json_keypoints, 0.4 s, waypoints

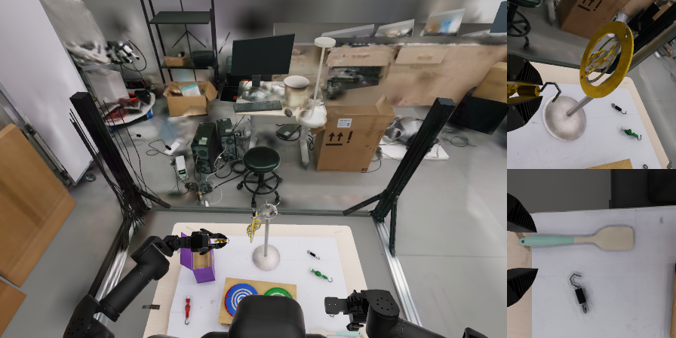R 233 -336 126, 0 0 -100, 100 0 0, 39. L 496 171 243, 37 -73 -57, -87 -5 -50, 12. Camera -75 20 1256, 71 2 -71, 2 -100 -1
{"right": {"points": [232.8, -335.3, 245.5, 203.3, -335.6, 125.5, 262.7, -335.8, 125.6]}, "left": {"points": [451.1, 258.2, 311.8, 482.3, 169.9, 235.2, 509.7, 171.5, 250.9]}}

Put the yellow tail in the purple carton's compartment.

{"right": {"points": [232.9, -335.5, 245.5, 202.8, -335.8, 125.5, 263.2, -335.8, 125.5]}, "left": {"points": [468.9, 272.4, 330.2, 485.6, 201.5, 234.3, 501.4, 194.5, 244.3]}}
